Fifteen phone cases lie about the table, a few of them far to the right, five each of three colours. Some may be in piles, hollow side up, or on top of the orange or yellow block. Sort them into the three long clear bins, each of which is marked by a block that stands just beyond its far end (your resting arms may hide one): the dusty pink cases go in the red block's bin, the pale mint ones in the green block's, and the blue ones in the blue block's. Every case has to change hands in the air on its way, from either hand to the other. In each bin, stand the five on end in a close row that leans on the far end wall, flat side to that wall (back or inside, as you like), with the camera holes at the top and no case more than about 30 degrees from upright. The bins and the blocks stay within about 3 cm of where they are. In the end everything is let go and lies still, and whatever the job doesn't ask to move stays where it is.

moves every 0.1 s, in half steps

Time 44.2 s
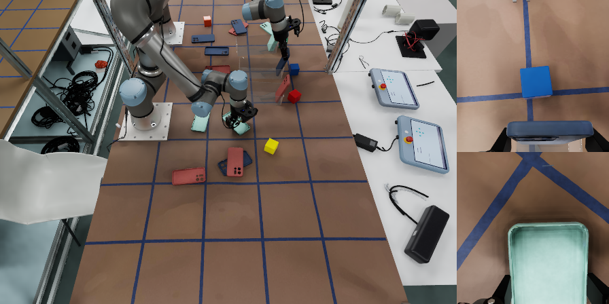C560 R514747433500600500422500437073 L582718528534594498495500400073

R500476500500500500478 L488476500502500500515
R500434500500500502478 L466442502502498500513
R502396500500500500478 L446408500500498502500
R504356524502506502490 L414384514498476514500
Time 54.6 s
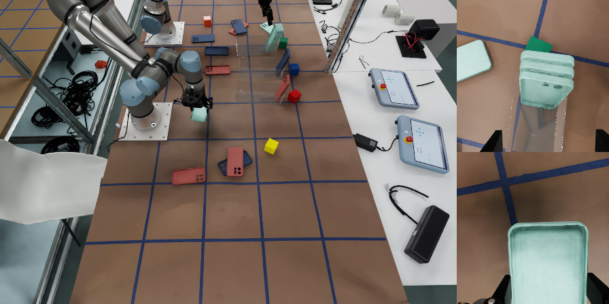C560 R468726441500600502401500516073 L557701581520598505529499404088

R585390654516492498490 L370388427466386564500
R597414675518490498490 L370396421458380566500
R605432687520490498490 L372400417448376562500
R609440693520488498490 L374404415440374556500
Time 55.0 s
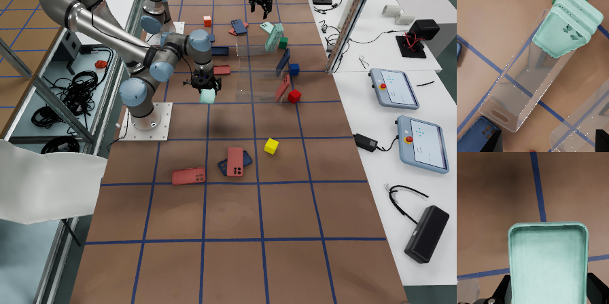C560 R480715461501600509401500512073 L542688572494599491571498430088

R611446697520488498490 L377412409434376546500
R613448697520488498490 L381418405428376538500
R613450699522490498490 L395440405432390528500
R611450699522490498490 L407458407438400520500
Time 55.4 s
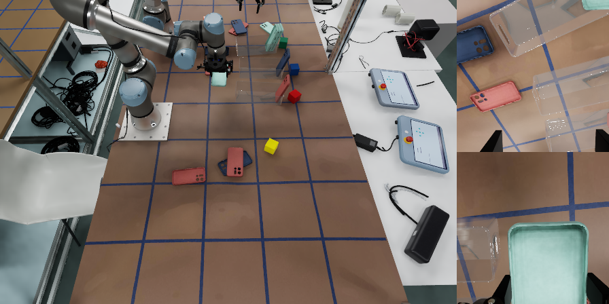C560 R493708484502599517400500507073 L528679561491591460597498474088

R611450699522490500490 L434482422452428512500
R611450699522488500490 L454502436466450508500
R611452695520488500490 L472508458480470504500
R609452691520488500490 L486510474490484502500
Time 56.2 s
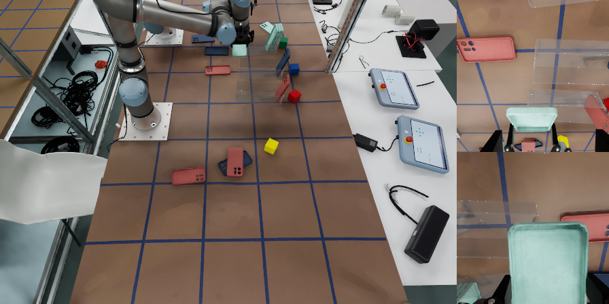C560 R518698525500595532400500499073 L521678552501582443600500502088

R530486558506498500490
R518492534
R508496520
R504498510
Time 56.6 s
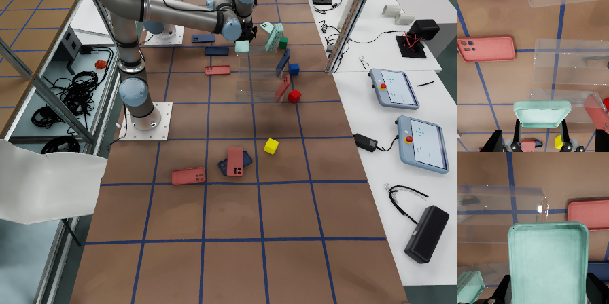C560 R520696531500594534400501498073 L521678552501582443600500502088

R502500506
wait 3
L500510494
L500520488
L500542472
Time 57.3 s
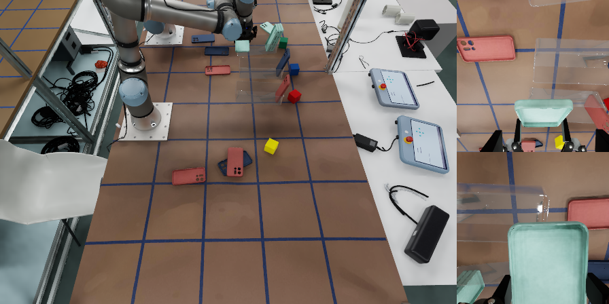C560 R521696531500594534400500498073 L521679551501582443600500502088

L500564458
L498572452498500500500
L498574450
L498562460
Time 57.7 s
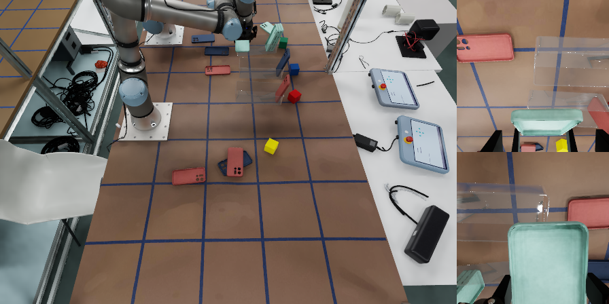C560 R521696531500594534400500498073 L520686546501582443600500502088

L498548468
L500532480498500500462
L500520488500500500462
L500512494500500500462
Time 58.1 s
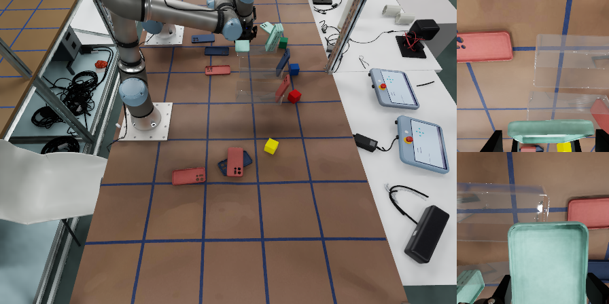C560 R521696531500594534400500498073 L520691543501582442600500502082

L500506496
R500500500500500500516 L500504498500500500474
R500498500500500500516 L500504498500500502477
R500486496500500500516 L502506510500500502477
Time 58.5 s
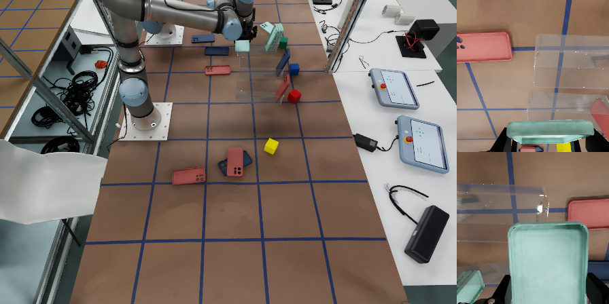C560 R521696531500594534400500499073 L520691543502582443600499502073

R500472492500500500516 L504506522500500502477
R500440468500492500513 L514510556504508500490
R500412444498486500500 L524510588510516500490
R495428396496458500500 L543512608528544496490
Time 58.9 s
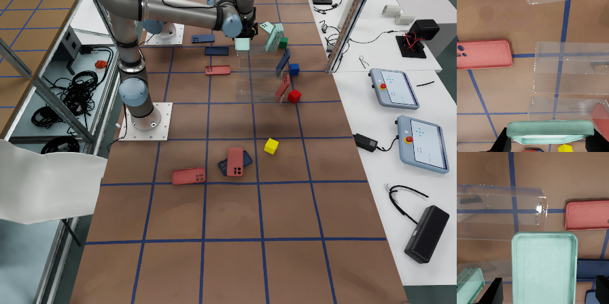C560 R520691528499594534400500496089 L522692548499583444600500499073

R491452356492432498500 L557514618542568494490
R487488324490410498500 L567514612556590488490
R485516304488394496500 L575512604564604482490
R485534294490384494500 L579512594566612472490
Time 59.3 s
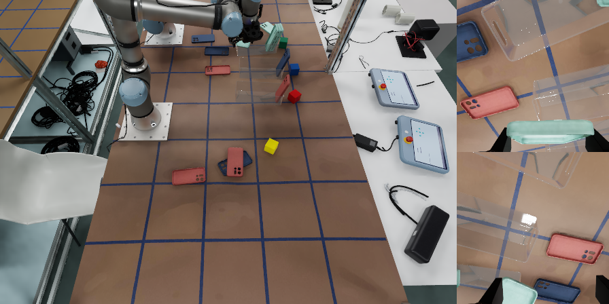C560 R519688509489595528407500463089 L529694561489593465594498466073

R483544288490380494500 L580510588566616466490
R485548286490378492500 L584508584562618456490
R483552286490376492500 L586508582558618450490
R483554286492376490500 L586506578550616442490
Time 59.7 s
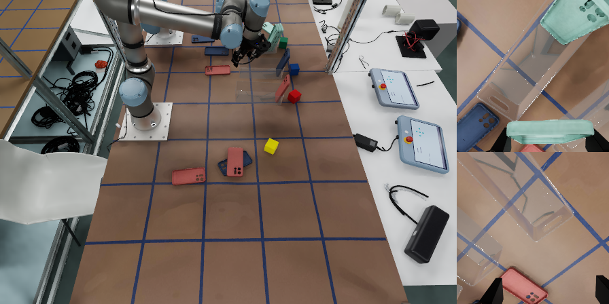C560 R518694483482597516437501423089 L539695572496600494567498425073

R483554286494376490500 L586506576542612440490
R483554284496376488500 L574504566532600442490
R485556284496376488500 L564500558524588446490
R485556286498376488500 L550500546516568458490
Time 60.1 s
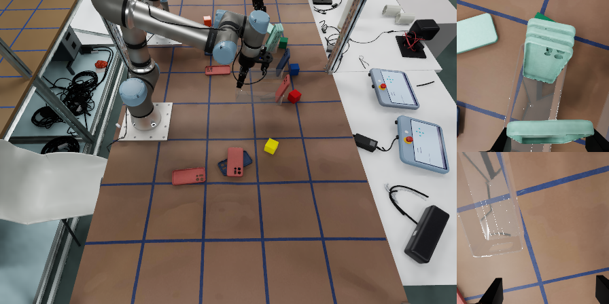C560 R516700457482598504484501401089 L548697580521598505528499404073

R485556286498376486500 L536500534512550468490
R485556286500376488500 L522498522508532480490
R485554286502376488500 L514498514504518488490
R485554288504376488500 L508498508502510494490
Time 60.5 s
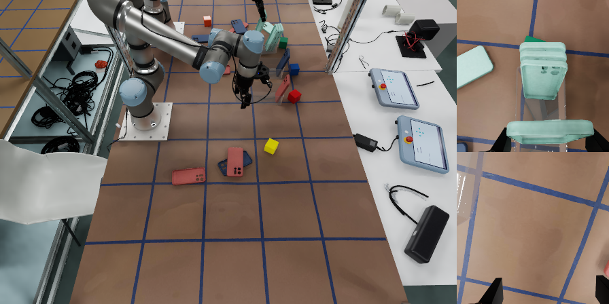C560 R515707432487599496535501406089 L551697583531595504512500401073

R485554288506376488500 L504498504
R485556288508376490500
R485556286510376490500
R485556288510378492500
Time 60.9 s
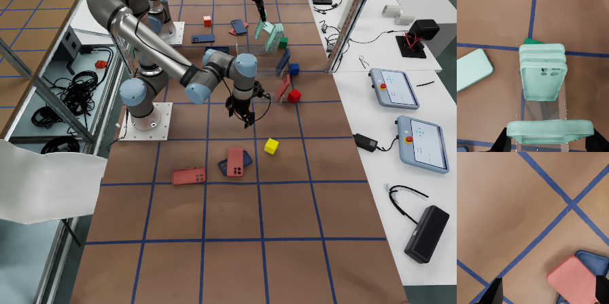C560 R514713407495600495576501435089 L552697583532595504511500401073

R485558290512378492500
R485552310510388494500
R487548330510400496500
R489536366508422496500
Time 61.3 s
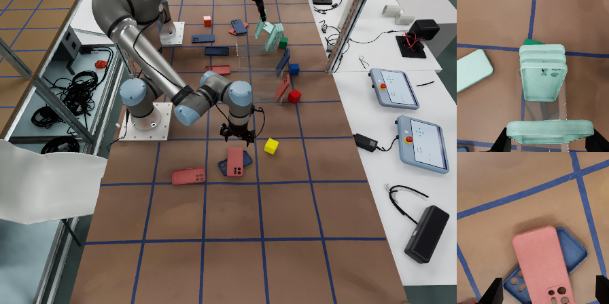C560 R513720384499600498597501476089 L552696583532595504510500401073

R491526400506442498500
R496516436504464498500
R498510462502478500500
R498504480502488500500
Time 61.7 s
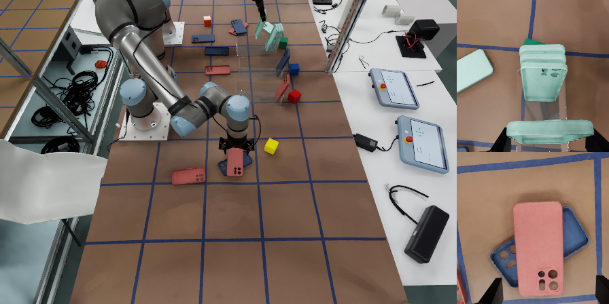C560 R512722375500600500600500495089 L552696583532595504511500401073

R500502490
R500502494
hold
hold
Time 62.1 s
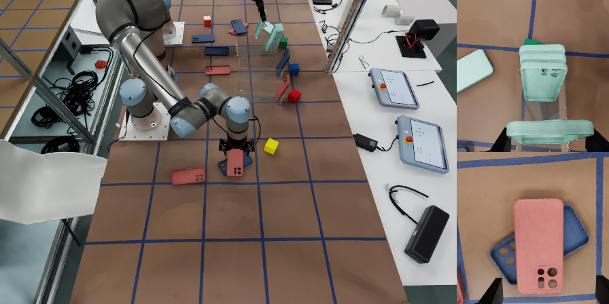C560 R512722374500600500600500497089 L552696583532595504511500401073

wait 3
R498510504 L508512502
R498522510 L518524502
R496550524 L540552506
R494578538 L562580508
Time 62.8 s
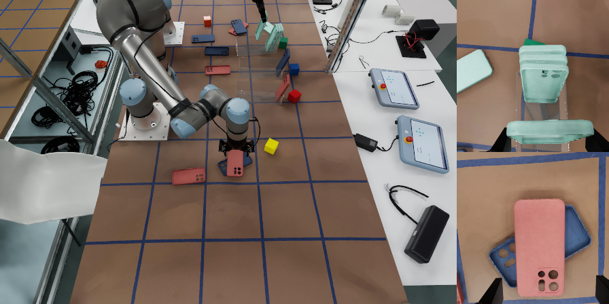C560 R512725375500600500600500497089 L554699583532595504511500401073

R494596540 L574596508
R494606538 L578606510
R494600530 L568600508
R496590522 L556592506
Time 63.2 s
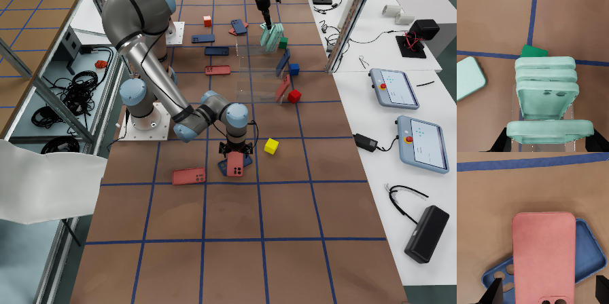C560 R511735379500600500600500497089 L561709584532595504511500401073

R496570514 L540572506
R498552508 L528556504
R498534506498502500462 L518536502
R500520504498502500462 L510522502
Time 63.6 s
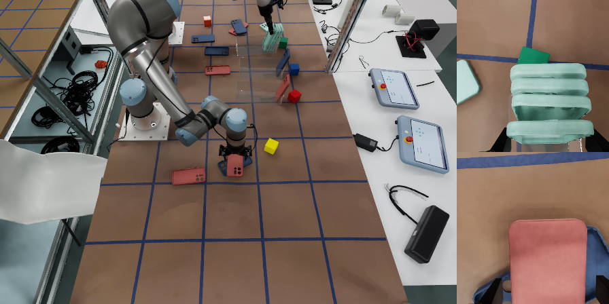C560 R511744380500600500600500497089 L566718585532595504511500401073

R500510504498502500462 L506512500500500500515
R500506502 L504506500500500500515
R500488502500500500476 L496490500500500500515
R498474502500500500478 L488476500500500500515
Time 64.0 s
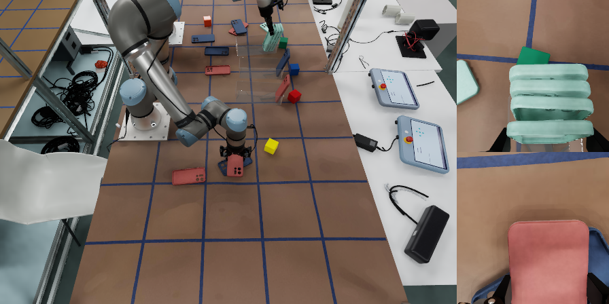C560 R511744380500600500600500496073 L566719585532595504511500401082

R498430504500502500478 L466438494500498502513
R500388506500504500478 L444402490
R504358538496530500490 L420382458496476516500
R508340570494556500490 L404370429494456528500
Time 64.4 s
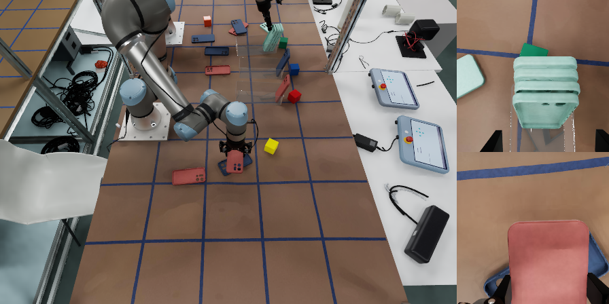C560 R511734382500600500600500492073 L560709583530595504514500401088

R511360612490590502490 L397378393488432542500
R513386646486616504490 L397388367482414552500
R515414668486634506490 L397398349474402556500
R515434682484644510490 L397404337468396558500
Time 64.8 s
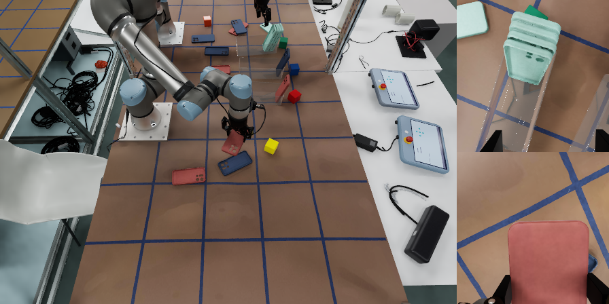C560 R512719397497600496588501452073 L549695568509600503545498411088

R515444690486652512490 L397412331460392556500
R517448700486658514490 L399414329454390554500
R517450708488666516490 L401416325448390548500
R517448718490672518490 L405418323442390542500
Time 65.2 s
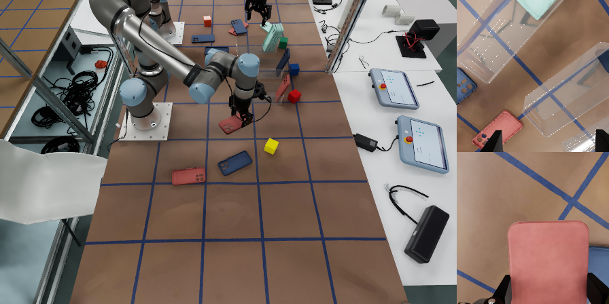C560 R514714416490599495551501414073 L537685548490598484580498440088

R517448726492678520490 L409424321438392534500
R517448734496684522490 L411432318436396528500
R519446742500690524490 L423454330442408520500
R519446748502694524490 L433474344448420512500
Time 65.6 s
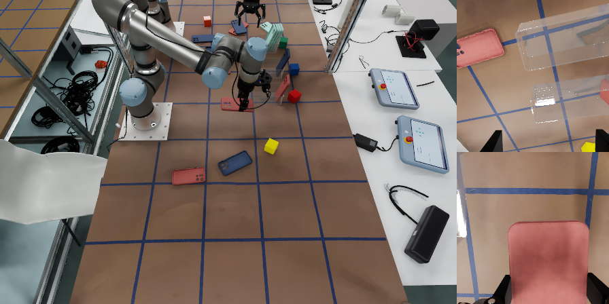C560 R516709436483599502497502400073 L527678526492589455598499481088

R519444754506698524490 L449494378462444508500
R521442758510702524490 L465510408474462504500
R521442758514702522490 L478512442486478502500
R521442758518702522490 L488510466492490502500
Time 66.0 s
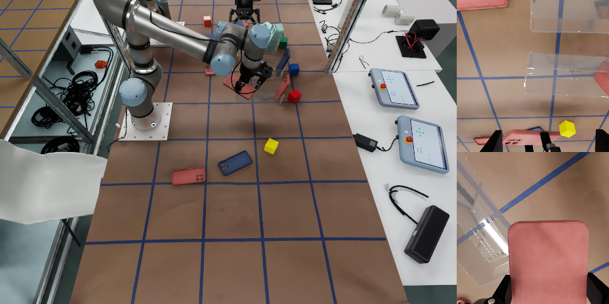C560 R518705458483597515440502420073 L522678514500583444600500500088

R521444742520688518490 L494506482496496500500
R521446724520674514490 L496502492
R515456690518646512490 L498502496
R511464654516618510490
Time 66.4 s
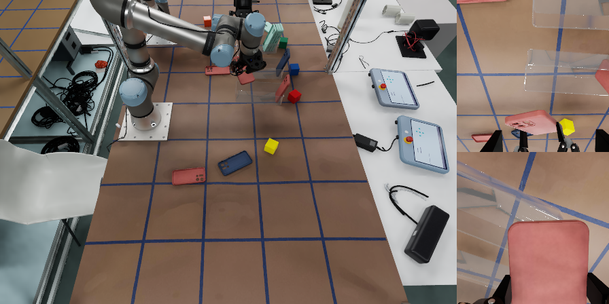C560 R521700478491596527407502462073 L521678512501582443600500502088

R507472610512584506490
R502482568508552504490
R500490538504528502490
R498494518502514500490
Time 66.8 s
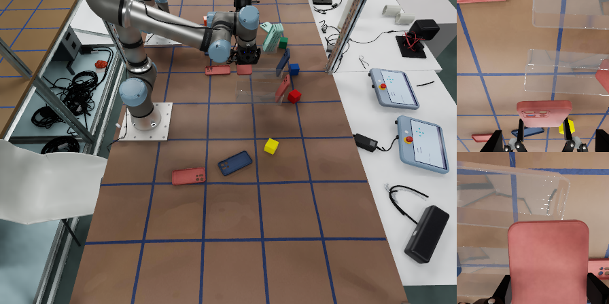C560 R522697491499594534400500496073 L521678512501582443600500501088

R498498510502506500490
R498498506
R498498504
hold
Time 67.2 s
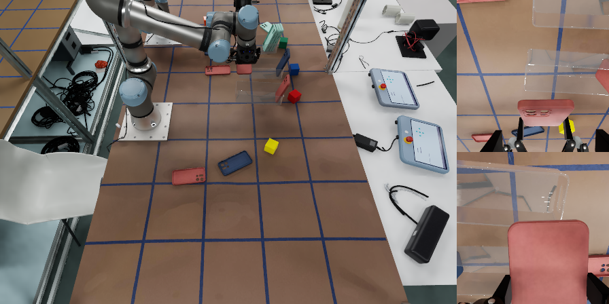C560 R522697492499594535400500498073 L521678512501582443600500501088

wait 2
L500508494
L502518486
L502542470
L504568454
L504578448
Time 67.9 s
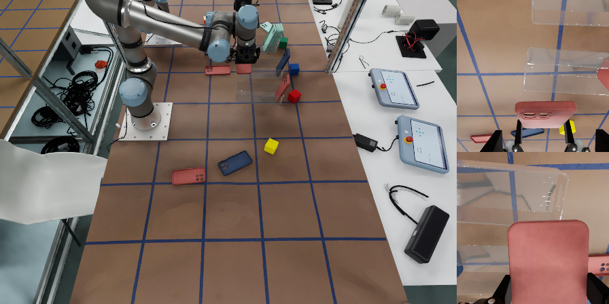C560 R522697492499594535400500498073 L521682509501582442600500501088

L504580446502498502500
L504568456
L502554466
L502538478502498502462
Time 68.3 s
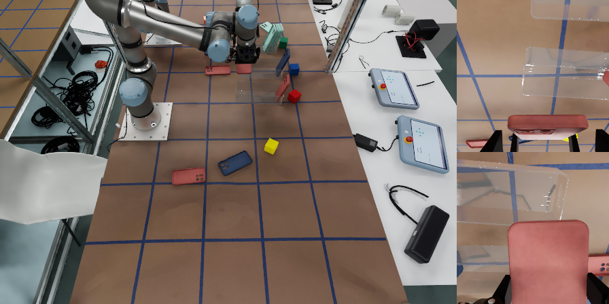C560 R522697492499594535400500498073 L522690504501582443600500502088

L500524488500500500462
L500514494500500500462
L500510498
R500502498500500500517 L500508498500500500474
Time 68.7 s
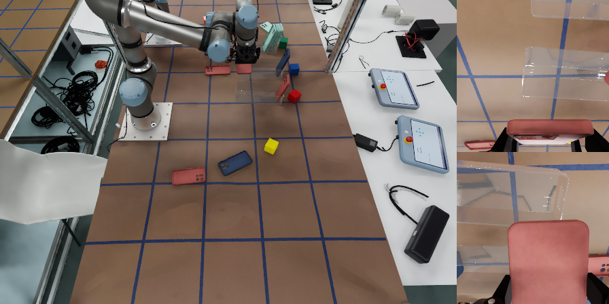C560 R522697492500594534400500498073 L522691502501582443600500502073

R500502500500500500516 L502506500500500500478
R500488496500500500517 L504508512500500502478
R500476492500500500517 L506508526500500502478
R498444468498494500513 L520512548510514502490
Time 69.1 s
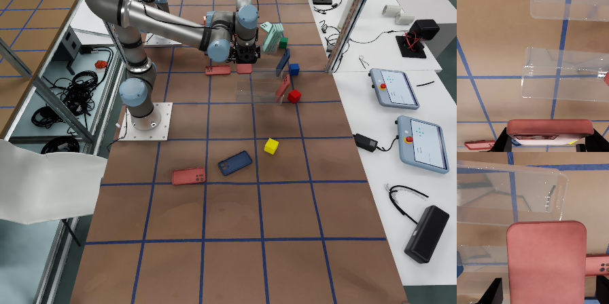C560 R522697492499594534400500498089 L522692503501582443600500502073

R498414444498488500500 L534516568518530500490
R489434396494464500500 L552514540534560496490
R483464356490440498500 L568516506548586490490
R477504324486420496500 L576514468558604482490
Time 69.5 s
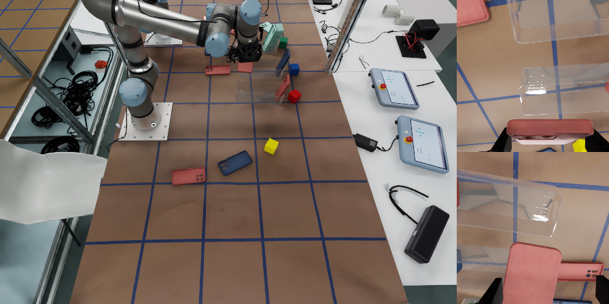C560 R521689481496595532401500485089 L528694508492589454598499481073

R473536306484406496500 L580512440564618476490
R471556296484398494500 L582512424564624468490
R471568292484394494500 L584512416560628460490
R469574290486392492500 L586512410554628452490
